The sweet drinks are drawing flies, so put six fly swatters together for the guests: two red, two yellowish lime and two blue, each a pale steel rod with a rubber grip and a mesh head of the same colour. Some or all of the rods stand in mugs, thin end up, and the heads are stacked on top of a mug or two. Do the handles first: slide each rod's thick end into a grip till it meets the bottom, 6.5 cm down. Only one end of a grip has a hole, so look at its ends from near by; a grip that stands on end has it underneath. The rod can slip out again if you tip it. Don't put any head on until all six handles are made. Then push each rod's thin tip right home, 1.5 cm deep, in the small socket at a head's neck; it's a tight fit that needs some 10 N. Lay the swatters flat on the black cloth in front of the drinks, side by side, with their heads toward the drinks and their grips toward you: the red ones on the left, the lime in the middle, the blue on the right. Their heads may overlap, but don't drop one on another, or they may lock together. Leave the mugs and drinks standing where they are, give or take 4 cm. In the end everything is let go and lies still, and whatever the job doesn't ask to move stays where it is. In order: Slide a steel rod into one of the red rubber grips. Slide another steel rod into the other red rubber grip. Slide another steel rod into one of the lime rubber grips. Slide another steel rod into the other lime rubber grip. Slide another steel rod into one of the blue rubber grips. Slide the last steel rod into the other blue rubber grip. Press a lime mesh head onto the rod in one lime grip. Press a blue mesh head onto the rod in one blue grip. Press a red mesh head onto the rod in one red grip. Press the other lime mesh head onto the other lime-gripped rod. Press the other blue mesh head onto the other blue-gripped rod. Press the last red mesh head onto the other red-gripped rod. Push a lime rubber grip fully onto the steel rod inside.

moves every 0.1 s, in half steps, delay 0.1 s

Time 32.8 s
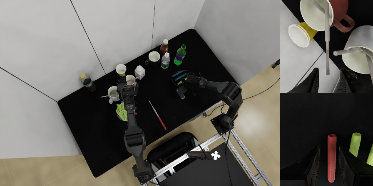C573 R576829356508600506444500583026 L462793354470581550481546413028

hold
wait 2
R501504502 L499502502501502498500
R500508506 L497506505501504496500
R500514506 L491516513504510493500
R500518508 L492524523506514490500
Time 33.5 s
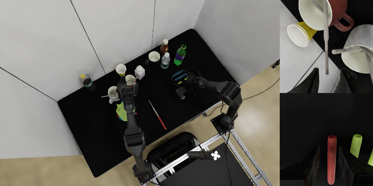C573 R576831356508600505443501582026 L460794354471582549480545413028

R500516508 L491530529508512490500
R500516506 L494532533508510492500
R501514504 L495524530509506494500
R501512504 L499518527507504494500
R502510501 L501510520507502496500
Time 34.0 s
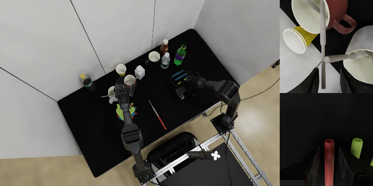C573 R575834357508600505443500582026 L458801358478582552476547415028

R504508501 L502504516505500497500
R504504501500502500494 L502500514505498497494
R504502501500502500494 L503498512505498497494
R504502501 L504496507
R506502498 L503496505
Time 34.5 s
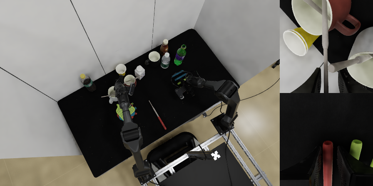C573 R575835357507600506443499582021 L458802360478582553475548416023

R506502498 L503496505
R506502498 L503496505
R506502498499502498479 L503498505503498497478
R506502498499500498479 L503498503503500497478
R503502497499500498487 L501498502502500499491
R503502497499500498488
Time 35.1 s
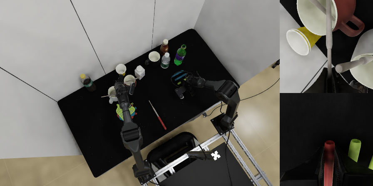C573 R575835358507600506444499583012 L458801361479581554477550417004

R503502497500500500488
hold
R501498498 L497490497
R501492498 L493478496503500503497
R503480497 L488460493507500504497
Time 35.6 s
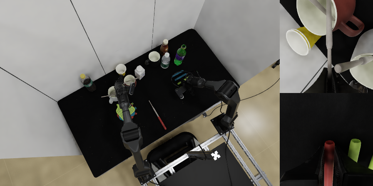C573 R575835358506600507444498583012 L458801360479581554477550417004

R503470497 L483442490511500503497
R505452497496502501490 L477426490514500507497
R501436498498506507490 L477418490516502506497
R507430494490516517490 L476408488518500506497
R510428489485526529490 L474400486520500507497
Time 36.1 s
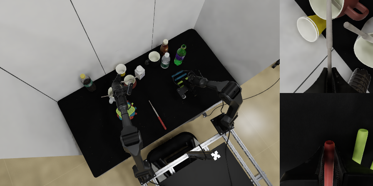C573 R579828356508600503446502584012 L454788358477576561475556421004

R514436484480532536490 L518398489535500507497
R513444480478534541490 L564398492550500508497
R507450480478536543490 L622422499559512503497
R502452483481534546490 L659442506561524503497
R495452487484534548490 L678468507552542495497
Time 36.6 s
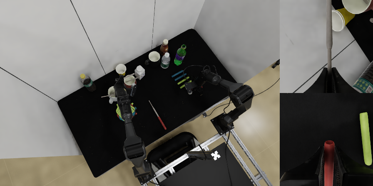C573 R584819352483598488469506595012 L467773356477554581471576441004

R489450490484534548490 L685484505545554488497
R483450490485532547490 L670496501531556484497
R480460495492520533490 L628500498516546483497
R479460497494518533490 L634512492508552481497
R475458498494518531490 L646536481496562478497
